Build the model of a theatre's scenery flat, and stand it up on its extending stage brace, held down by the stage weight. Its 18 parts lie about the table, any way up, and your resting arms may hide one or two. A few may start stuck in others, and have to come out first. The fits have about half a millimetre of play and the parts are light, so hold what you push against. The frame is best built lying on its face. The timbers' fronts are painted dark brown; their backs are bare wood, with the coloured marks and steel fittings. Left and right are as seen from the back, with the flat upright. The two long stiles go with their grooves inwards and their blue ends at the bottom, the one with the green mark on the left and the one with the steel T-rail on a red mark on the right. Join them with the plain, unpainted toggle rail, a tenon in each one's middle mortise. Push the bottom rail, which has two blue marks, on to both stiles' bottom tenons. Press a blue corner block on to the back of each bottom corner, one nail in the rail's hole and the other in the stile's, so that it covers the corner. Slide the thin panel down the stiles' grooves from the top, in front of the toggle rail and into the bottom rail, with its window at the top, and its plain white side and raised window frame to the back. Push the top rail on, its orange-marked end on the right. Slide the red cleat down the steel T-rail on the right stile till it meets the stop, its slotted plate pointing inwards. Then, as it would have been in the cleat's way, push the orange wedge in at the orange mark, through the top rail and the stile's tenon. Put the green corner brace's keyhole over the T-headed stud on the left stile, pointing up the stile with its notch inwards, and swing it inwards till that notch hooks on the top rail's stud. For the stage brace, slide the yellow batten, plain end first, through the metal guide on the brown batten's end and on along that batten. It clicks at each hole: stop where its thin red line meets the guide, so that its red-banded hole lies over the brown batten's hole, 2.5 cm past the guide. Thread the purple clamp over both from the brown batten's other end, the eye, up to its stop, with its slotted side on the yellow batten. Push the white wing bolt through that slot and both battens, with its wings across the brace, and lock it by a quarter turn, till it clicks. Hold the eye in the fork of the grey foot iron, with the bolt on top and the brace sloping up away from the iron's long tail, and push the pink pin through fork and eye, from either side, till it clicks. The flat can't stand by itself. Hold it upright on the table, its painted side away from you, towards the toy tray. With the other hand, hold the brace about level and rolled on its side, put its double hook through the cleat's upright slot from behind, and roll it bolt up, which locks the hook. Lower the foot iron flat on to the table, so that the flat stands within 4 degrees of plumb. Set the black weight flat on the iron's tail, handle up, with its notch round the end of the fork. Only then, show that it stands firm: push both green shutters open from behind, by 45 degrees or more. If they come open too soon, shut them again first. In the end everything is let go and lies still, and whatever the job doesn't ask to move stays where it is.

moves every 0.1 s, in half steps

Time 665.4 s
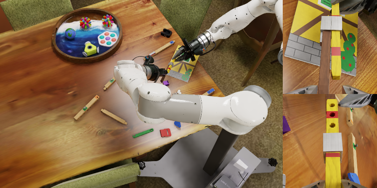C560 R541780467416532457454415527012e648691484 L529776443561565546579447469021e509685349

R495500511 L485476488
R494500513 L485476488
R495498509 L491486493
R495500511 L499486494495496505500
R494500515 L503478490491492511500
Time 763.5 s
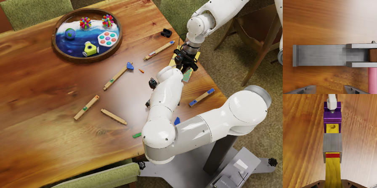C560 R545771437479596484438500579012e620646461 L516787405485597521581500558023e512688317

R522504519498498502490
R522506519496498503490 L500498500
R524506519 L500498500
R526506517498500502490 L500498500
R524506515496498503490
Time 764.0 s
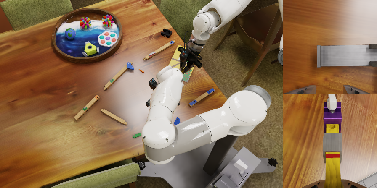C560 R551772441477595482437500578012e626646465 L516787405485597521581500558023e512688317

R524506517496498503490
R526508517496500503490 L500498500
R526506517496500503490
R524506515496498503490
R522506515496498503490 L500498500
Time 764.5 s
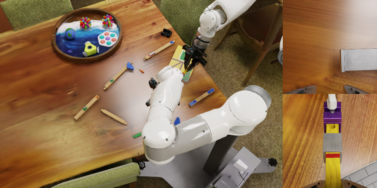C560 R556774445473594477436500577012e633648469 L516787405485597521581500558023e512688317

R524508515496500503490
R524508517496500503490
R524508515496498503490 L500498498
R524508515496498503490 L500498498
R526508515496500503490e536516516 L500498500
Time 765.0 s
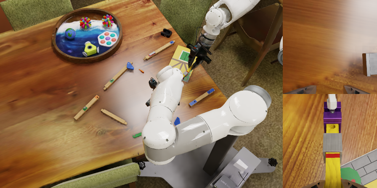C560 R562776450470591473435500576012e641650472 L516787405485597521581500558023e512688317

R526508515495500505490e537516514
R525510513493498505490
R525510513494498503490
R524510517496500503490
R524510517495500505490 L502498500
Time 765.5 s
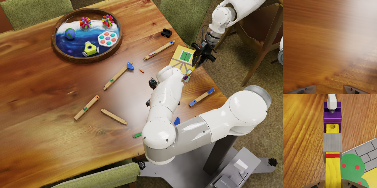C560 R568778453466588469434501575012e648653475 L516786405485597521581500558023e512688317

R524510515495498505490
R524510515493498505490
R524510517493500505490
R524512517493500505490 L500498500
R524512515493498507490
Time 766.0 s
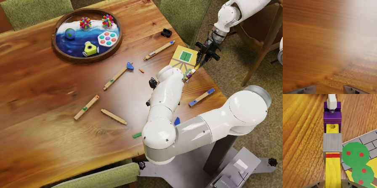C560 R573780456462585463433501574012e654657476 L516786405485597521581500558023e512688317

R524514515493498507490
R525516513493500507490
R525516511493500507490 L500498500
R525516511493498507490
R525518511491498509490
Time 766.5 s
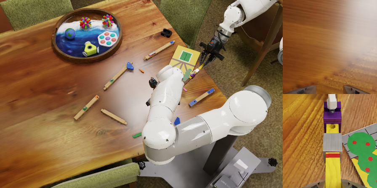C560 R579784458455578456431501572012e661663478 L516786405485597521581500558023e512688317

R523520509491498511490
R524522505491498511490
R520522502489498511490 L500498500
R514516504493498505490
R506514499495498505490
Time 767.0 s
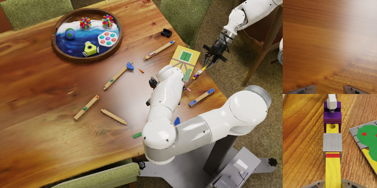C560 R584788459450571450430501571012e664670480 L516786405485597521581500558023e512688317

R501512490493498511490
R505516493493500507490
R500512496495500505490
R495508493495498507490 L500498500
R497508494
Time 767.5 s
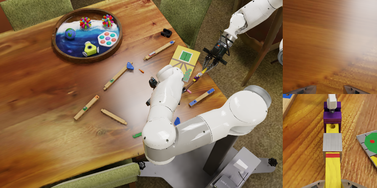C560 R583791456446564445428500570012e663676482 L516785405485597521581500558023e512688317

R498508498
R496504500
R498506498500500502490
R498506500 L500498500
R500508500500498502490
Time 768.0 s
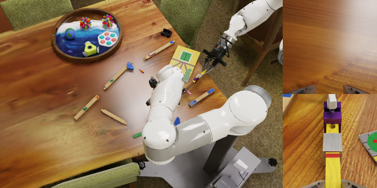C560 R583793455445563444428499570012e662678482 L516785405485597521581500558023e512688317

R498506500
R500506500
R500506500500500502490 L500498500
R500508502
R500508502
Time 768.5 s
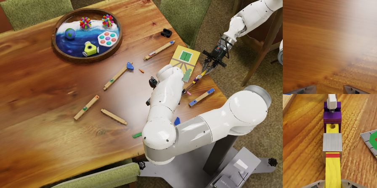C560 R583795454445562444428499569012e661679482 L516785405485597521581500558023e512687316

R498508502 L500498500
R500506502
R500506502
R500506502
R500504502
